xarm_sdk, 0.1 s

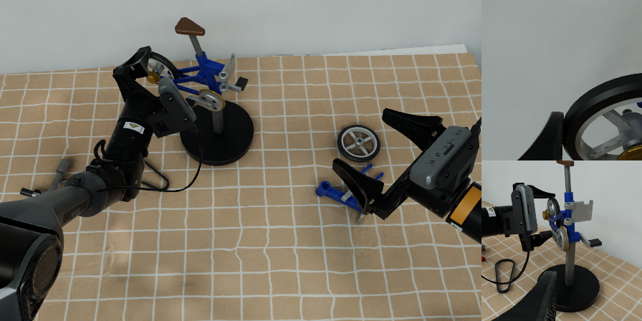R 306 -177 249, 78 61 -15, 62 -78 3, 99. L 547 100 142, 95 -29 -11, -22 -37 -90, 79. Camera 12 26 776, 48 -6 -88, -13 -99 0
right.set_servo_cartesian([306.5, -176.7, 249.0, 167.8, -81.4, 50.4])
right.set_gripper_position(839)
left.set_servo_cartesian([547.0, 100.4, 141.7, -97.2, -24.6, -104.2])
left.set_gripper_position(677)

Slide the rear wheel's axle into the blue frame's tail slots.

right.set_servo_cartesian([306.6, -176.8, 248.9, 167.7, -81.4, 50.4])
right.set_gripper_position(850)
left.set_servo_cartesian([546.0, 98.7, 135.9, -97.3, -26.6, -104.6])
left.set_gripper_position(330)
